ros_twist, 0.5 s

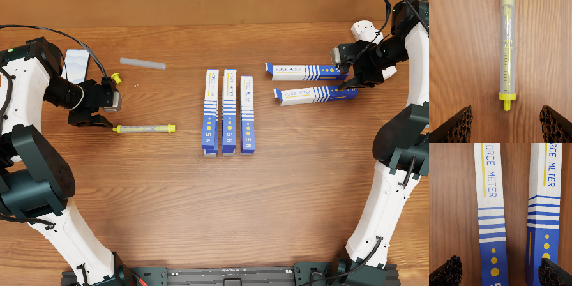R 488 -311 109, 12 42 -90, 99 4 15, 58. L 401 298 101, 1 -41 -91, -100 0 -1, 50. Camera 68 26 801, 34 0 -94, -3 -100 -1

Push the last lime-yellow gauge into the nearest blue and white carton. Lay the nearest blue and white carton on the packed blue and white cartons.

right_twist: {linear: {x: 0.000, y: -0.002, z: -0.039}, angular: {x: 0.02, y: 0.06, z: 0.02}}
right_gripper: {position: 0.059}
left_twist: {linear: {x: -0.001, y: 0.000, z: -0.038}, angular: {x: 0.00, y: 0.00, z: 0.00}}
left_gripper: {position: 0.050}
